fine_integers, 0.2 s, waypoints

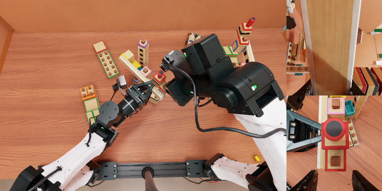R 259 -58 329, 36 36 -86, 67 -74 -3, 36. L 296 -1 249, 66 -75 4, -2 3 100, 31. Camera 60 34 796, 34 -1 -94, -3 -100 0
25883,-5814,32856,-26556,-10021,-7030,3557,29579,-128,24922,14558,5547,5668,3087

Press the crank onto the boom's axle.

26118,-5359,33036,-26560,-10039,-7014,0,29578,-128,24923,14558,5547,5668,0
